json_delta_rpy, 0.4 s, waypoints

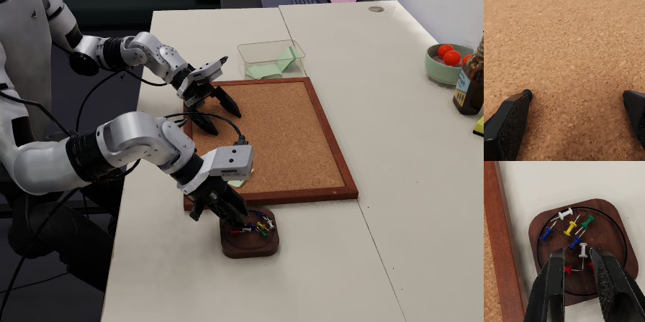R 369 -262 37, 65 -18 -74, -26 -97 0, 21. L 364 16 22, 66 -54 -52, -63 -78 0, 73. Camera 321 -738 549, 8 76 -64, 100 -10 0

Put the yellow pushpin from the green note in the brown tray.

{"right": {"position": {"x": 0.7, "y": -3.3, "z": 12.5}, "rotation": {"roll": -0.7, "pitch": -0.6, "yaw": -0.3}}, "left": {"position": {"x": -6.0, "y": 2.4, "z": -12.1}, "rotation": {"roll": 1.5, "pitch": 2.2, "yaw": 0.0}, "grip": 0.88}}
